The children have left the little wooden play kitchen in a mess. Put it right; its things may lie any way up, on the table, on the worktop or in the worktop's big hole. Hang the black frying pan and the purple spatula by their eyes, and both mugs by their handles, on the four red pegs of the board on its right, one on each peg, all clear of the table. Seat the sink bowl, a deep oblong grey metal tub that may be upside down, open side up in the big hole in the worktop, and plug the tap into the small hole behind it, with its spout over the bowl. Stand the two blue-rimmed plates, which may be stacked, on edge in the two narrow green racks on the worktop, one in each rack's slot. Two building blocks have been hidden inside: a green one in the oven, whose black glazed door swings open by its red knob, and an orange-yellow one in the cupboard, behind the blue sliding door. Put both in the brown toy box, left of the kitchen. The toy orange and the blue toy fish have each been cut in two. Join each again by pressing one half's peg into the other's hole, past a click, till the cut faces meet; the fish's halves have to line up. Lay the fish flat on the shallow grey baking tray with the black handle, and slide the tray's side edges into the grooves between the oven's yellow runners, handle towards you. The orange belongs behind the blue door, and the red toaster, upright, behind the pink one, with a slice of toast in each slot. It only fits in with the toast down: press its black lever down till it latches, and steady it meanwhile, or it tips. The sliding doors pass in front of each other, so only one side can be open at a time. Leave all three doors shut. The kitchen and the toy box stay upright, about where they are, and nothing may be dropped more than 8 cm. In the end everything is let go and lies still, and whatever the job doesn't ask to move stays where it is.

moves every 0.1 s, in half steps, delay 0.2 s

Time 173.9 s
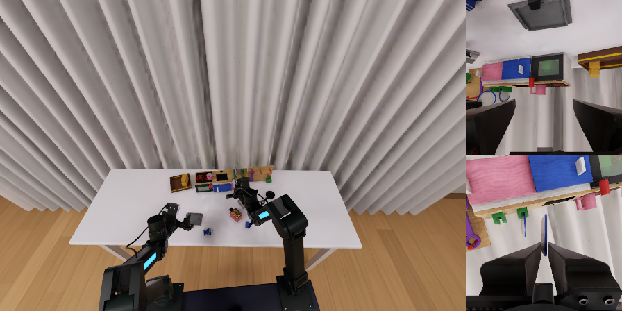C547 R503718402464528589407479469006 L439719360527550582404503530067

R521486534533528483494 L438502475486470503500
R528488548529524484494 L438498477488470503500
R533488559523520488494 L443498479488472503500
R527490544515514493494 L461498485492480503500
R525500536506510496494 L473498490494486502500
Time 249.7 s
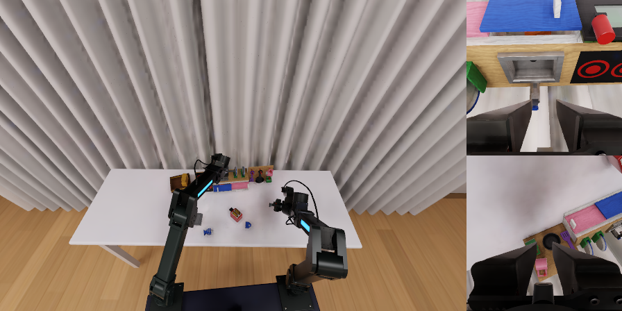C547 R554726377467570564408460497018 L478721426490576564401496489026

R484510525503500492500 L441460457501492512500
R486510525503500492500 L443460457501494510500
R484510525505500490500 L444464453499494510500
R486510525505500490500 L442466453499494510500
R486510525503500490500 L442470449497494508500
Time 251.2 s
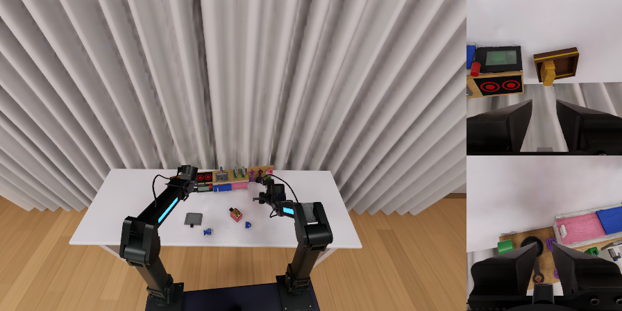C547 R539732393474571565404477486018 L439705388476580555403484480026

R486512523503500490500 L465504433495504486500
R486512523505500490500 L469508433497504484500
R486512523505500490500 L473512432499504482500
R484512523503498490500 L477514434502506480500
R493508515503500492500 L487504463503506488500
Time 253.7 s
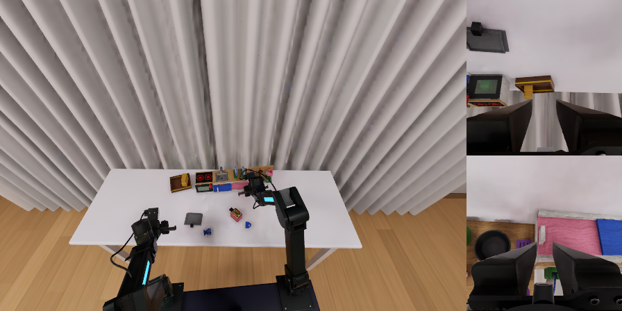C547 R523739410480570568404499474018 L415720350493566575400500491026

R504504500 L502492504
L502496502
hold
hold
hold
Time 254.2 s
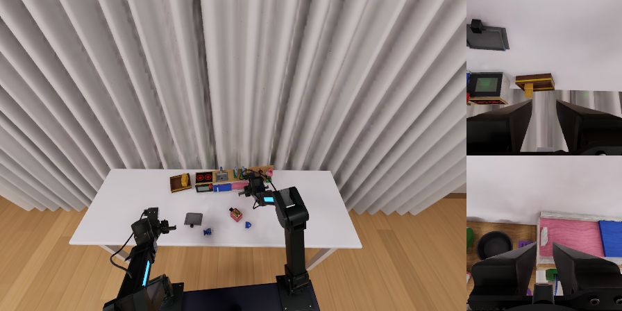C547 R524740410482571568403500475018 L415719350493565576400500491026

hold
R497508508
R497516514
R497520518
R494520520
R497512518
R499508512
R486502505
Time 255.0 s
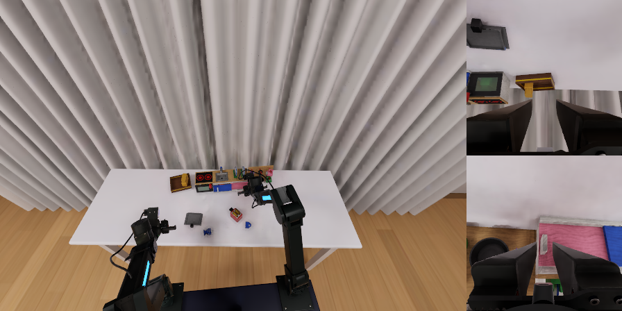C547 R523744413482571568403500475018 L415719351493564576400500491026

R472500500
R452500494
R440502493
R433500491
R437500491
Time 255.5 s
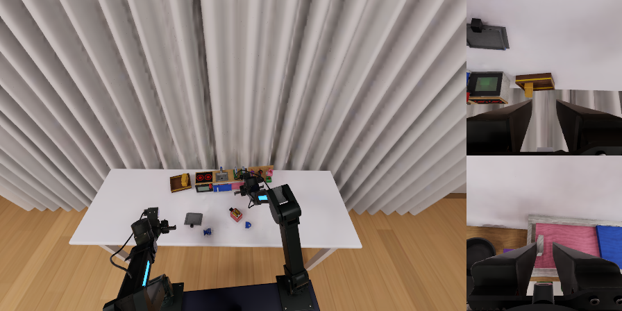C547 R517745414483570569403501475018 L415719351493564576400500491026

R446502492
R470502496
R476502496
R478502496
R472502496
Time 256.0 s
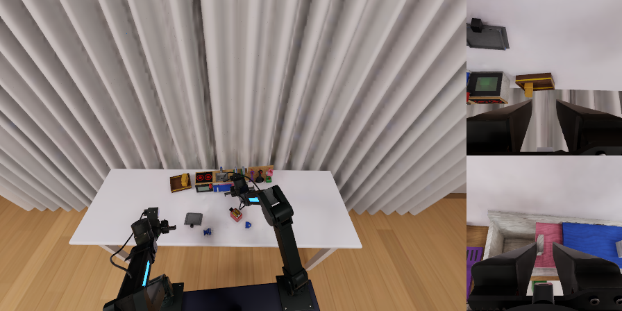C547 R505745412482570569403500475018 L415719351493564576400500491026

R474502494
R480502494
R484502497
R484502497
R482502497
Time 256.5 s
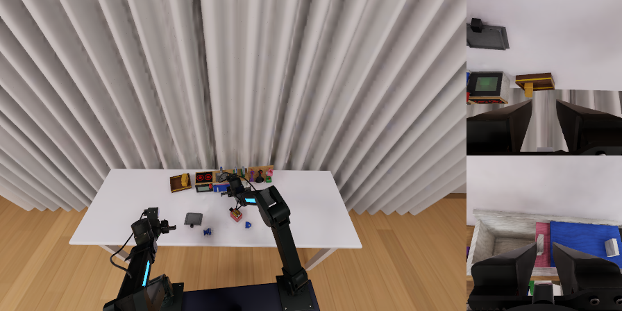C547 R500744412483570569403501475018 L415719351493564576400500491026

R486502497
R492502497
R494502498
R494502498
R496502498
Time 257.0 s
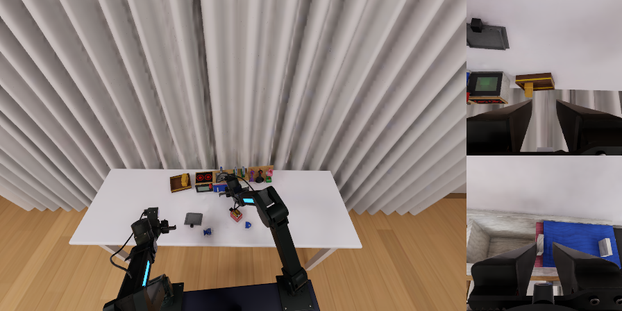C547 R497744412483570569403501475018 L415719351493564576400500491026

R496502498
R496502498
R496502498
R496502498
R496502498
R496502498
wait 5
R504500498 L527508510492506497473
R510500499 L555516520482514495473
R512500499 L551518516480512494485
R512492497 L549522512479510492500
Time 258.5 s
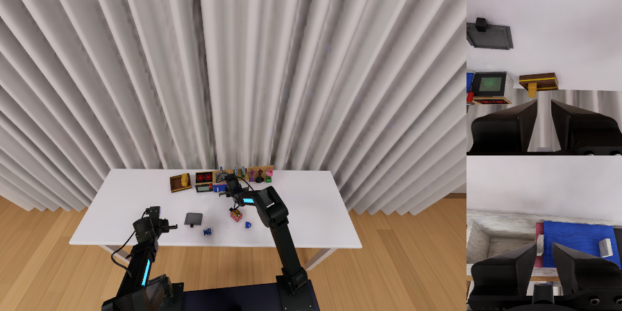C547 R497745412483571569403501475018 L419719352496566575400501495007

R510482497 L559524515477512492500
R510480499 L551522512478510494500
R513474491 L551522514478510494500
R513468483 L559524517476512494500
R513470487 L551520512480512494500
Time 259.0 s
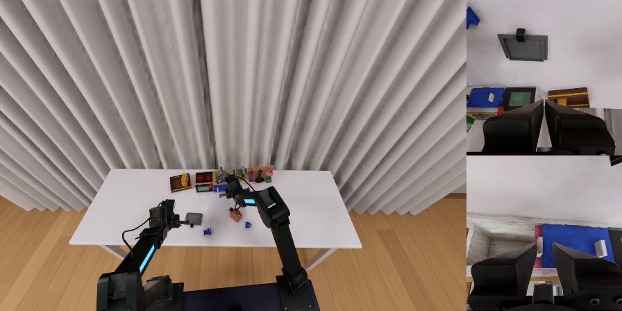C547 R498744409481571567404499474018 L433723357509577564400507506000

R535466487504494502500 L545520510480510494500
R563464485504486504500 L549520512478512494500
R575456490508482505500 L557520513479514492500
R572456484512478505500 L559522513477514492500
R565462469514474505500 L559522513477514492500
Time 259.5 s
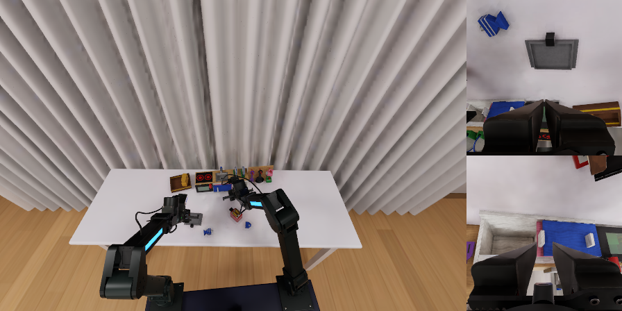C547 R503738403473571565406496466018 L445726362519585550402513515000

R557466468514476505500 L555520510478512494500
R555468466516478505539 L557522509476514494500
R554472458518476505539 L561522511475516492500
R547478462516480503526 L554522508477514492500
R542482457518478503507 L556522508476514494500
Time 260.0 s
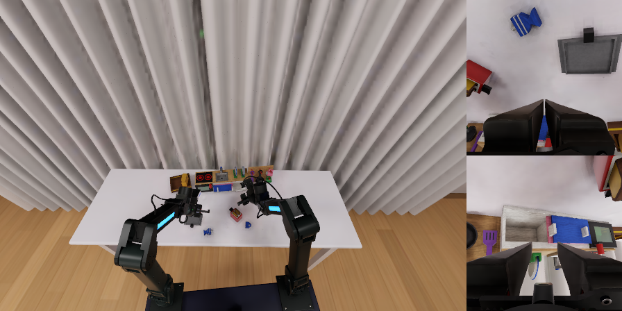C547 R515732395458565563414492450031 L458730367527589535405520523000

R540486449522476504500 L563524509474516494500
R534488457520480502500 L554520504476514494500
R528490456520484502500 L552522504476514494500
R526496446520484502500 L557522509474516494500
R524500452516488501500 L550522504476514494500
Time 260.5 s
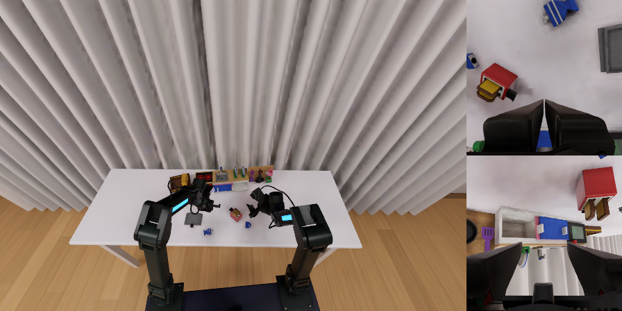C547 R524730381442556559426494433056 L474734372537592515410531531000

R512506453512494499500 L548520498476516494500
R506512446508500499500 L548520502476516494500
R504518444506502498500 L548520504478516496500
R505508468506504498500 L533516495482512497500
R497508486506506498500 L525514492484510499500
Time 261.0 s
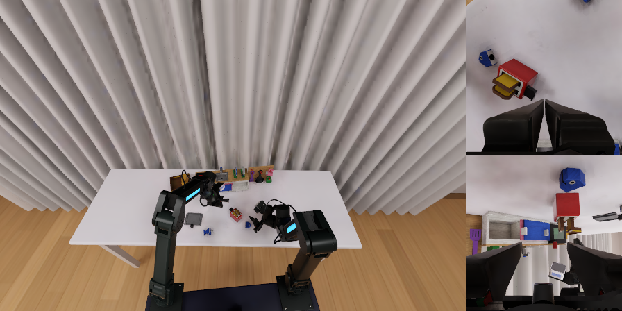C547 R525734366436551557432497427056 L487737377543590498415541535000

R493514489504506496500 L523514494484508499500
R493516489504506496500 L521516494486508499500
R496512496504508498500 L519514491486508497500
R500508498504508498500 L515512491488508499500
R502504500504508498500 L511512491490506499500
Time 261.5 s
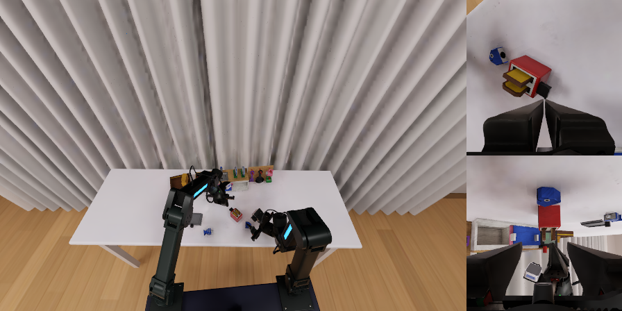C547 R522738359435551557433498426056 L493738379545589488419546536000

R502504500504506498500 L511512491490506499500
R502504500504506498500 L511512491490506499500
R504504500504506498500 L509512491490506499500
R504504502504506498500 L507512491490506499500
R508500505504506498500 L503512490492504499500
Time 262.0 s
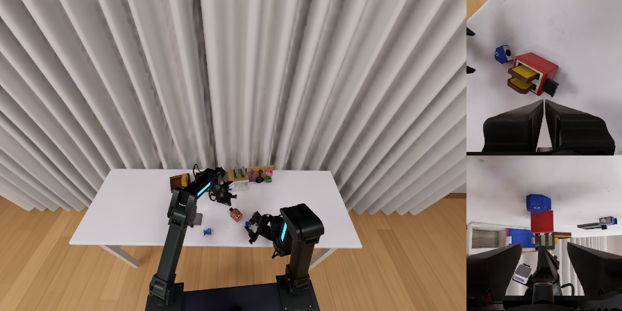C547 R519740357435550557433498426056 L497739380545587483420548536000

R509498507504508496500 L499510488494504502500
R511496509502508496500 L499508488
R511498507502506498500 L499510488
R511498507502506498500 L497510488
R512498505502506498500 L497510490
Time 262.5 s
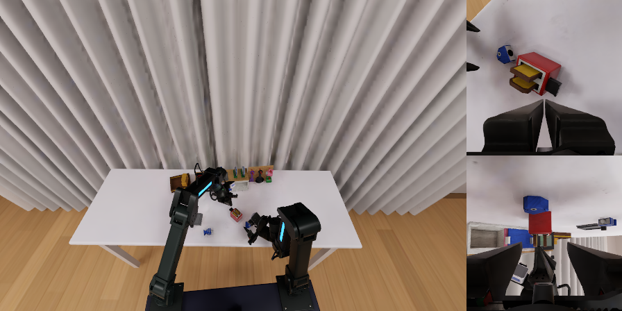C547 R519741356436550558433499426056 L498739380546587481421549537000

R507496507 L497508492
R506498504 L498506494
R504500502 L498502498
hold
hold
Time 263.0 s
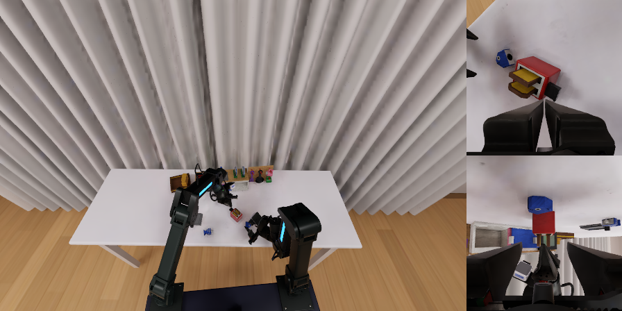C547 R520741357437550560431500428056 L498741379545587479421550537000

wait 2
R489508509
R478516520
R472520526
R474520526
R474520524
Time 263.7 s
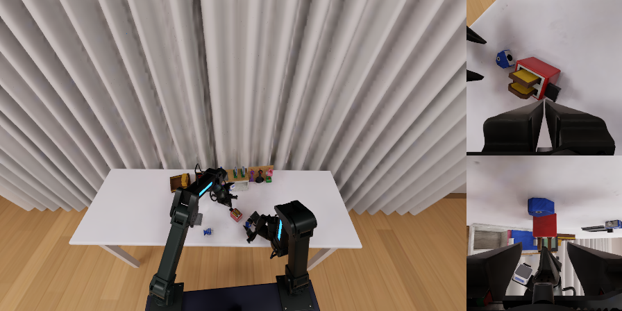C547 R518743360438550560431500428056 L497741379545587479421550537000

R472518524
R472518522
R476518520
R483514515
R485510511
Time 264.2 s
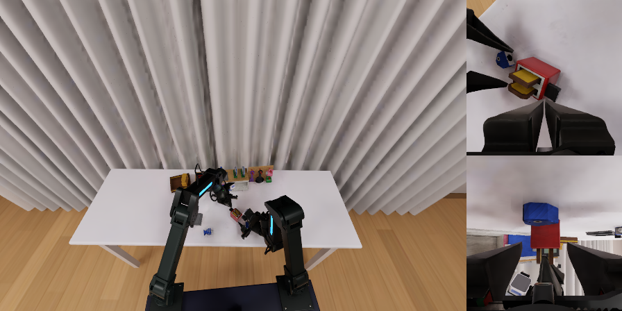C547 R511747366438550560431500428056 L497741379545587479421550537000

R487510509
R487510507
R489510507
R487508507
R490508505
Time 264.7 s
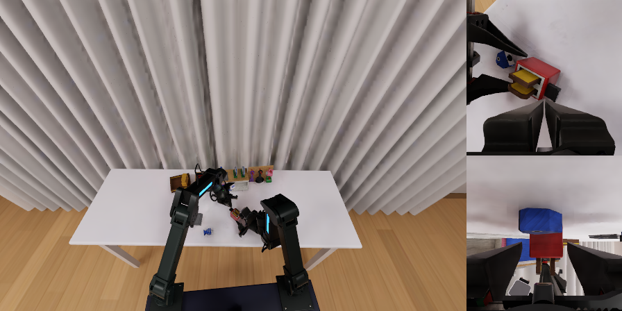C547 R508750369438550560431500428056 L497741379545587479421550537000

R492510503
R496508500498500500492
R498506498498500500492
R498502498498500500475
R498502498500500500479
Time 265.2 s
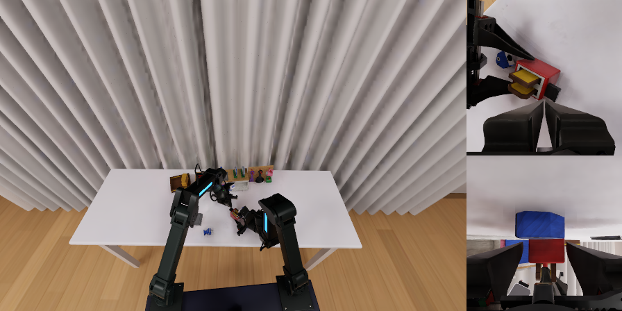C547 R507751370438550560430500428052 L497741379545587479421550537000

R498502498500500500487
R498502498500498500487
R498502498498498500487
hold
R498502496
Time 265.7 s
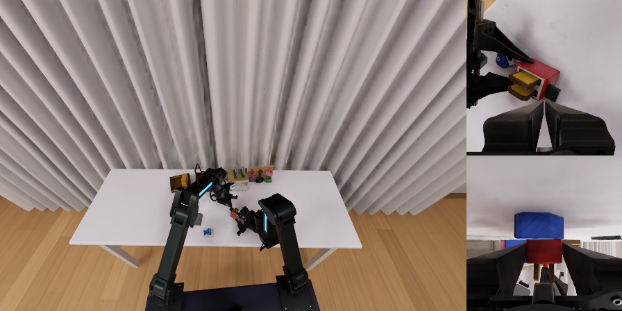C547 R507751370438550560430500428042 L497741379545587479421550537000

R498502496
hold
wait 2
L502518502500498496500
L502532502500496494500
L504530502502496494500
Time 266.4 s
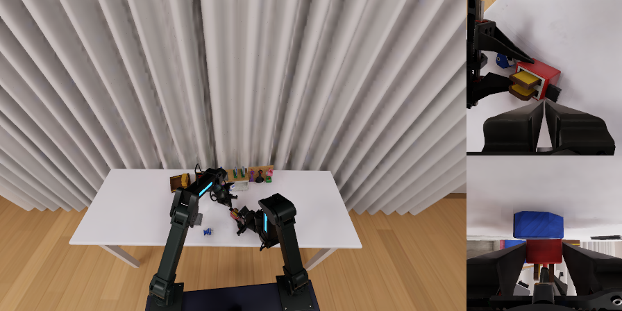C547 R507751370437550560430499428042 L497741379545587479421550537000

L502522506
L503518508
L501520508
L500518506
L498516504
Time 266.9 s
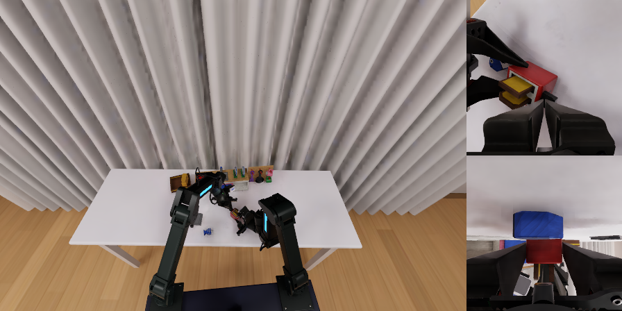C547 R507751370437550560431499428042 L498747378548585479423552536000

L498518504
L498522506
L498524506
L498520504
L498514506
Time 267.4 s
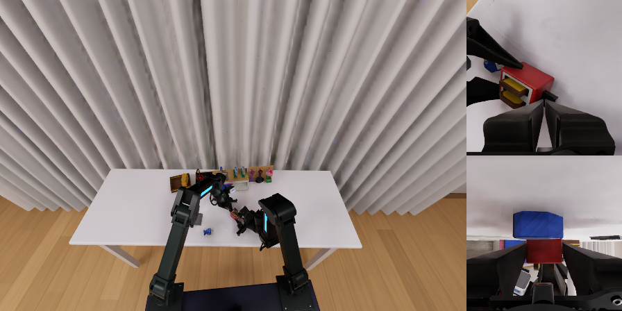C547 R507751370437550560431499428042 L498750378548585479423553536000

L498510506
L498508504
L496508506
L496508506
L496508504
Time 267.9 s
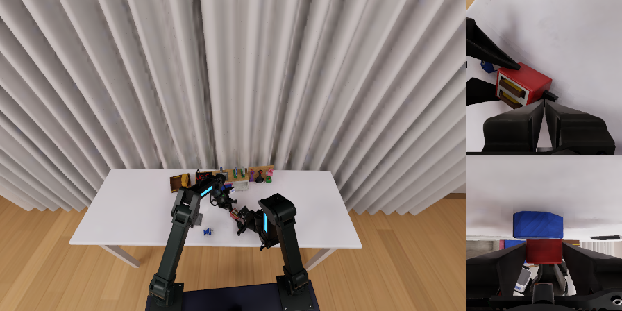C547 R507751370437550560431499428042 L498751378549585479423553536000

L498508504
L496506504
L496506504
L496506504
L496506504
L496506504
L496506502
L496506502
L496506502
L496504502
L496482502
L496460502
L496440500
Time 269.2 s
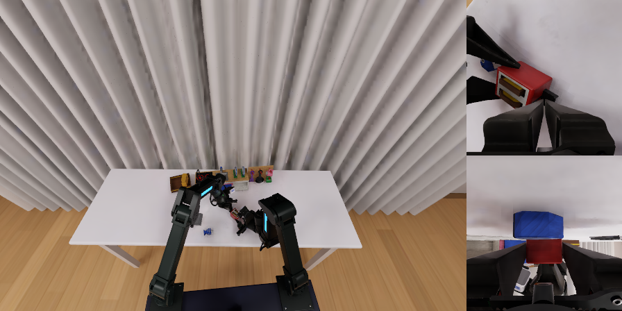C547 R507751370437550560431499428042 L498751379549585480423553535000

L500426496
L483424483506492496500
L462430475518482499500
L469450485516484497500
R502488502 L468458493518486497500
